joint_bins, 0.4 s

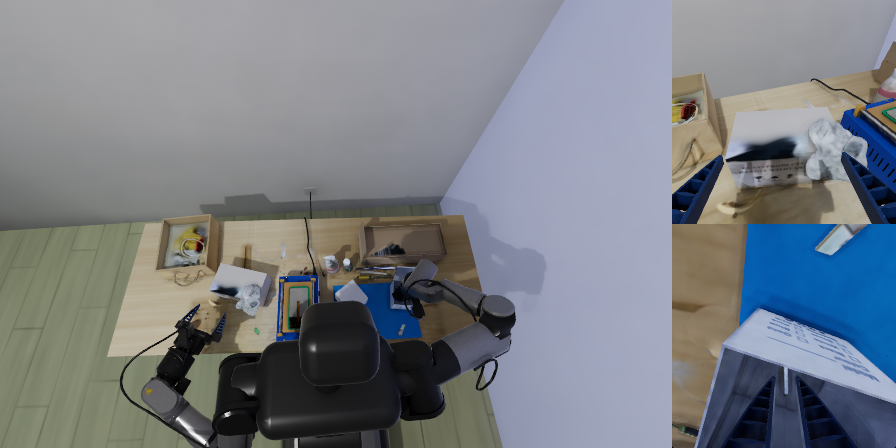R joints -43 -82 67 -112 111 -61 -56, 281 -321 41, 0 0 -100, -25 97 0, 17. L joints 29 15 54 -108 -69 -76 -13, 235 418 207, 90 -35 -27, -36 -93 1, 101. Camera 21 -26 1299, 44 -2 -90, -7 -100 -1

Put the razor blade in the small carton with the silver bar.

121 115 124 114 117 121 129 44 128 128 128 128 128 128 128 255
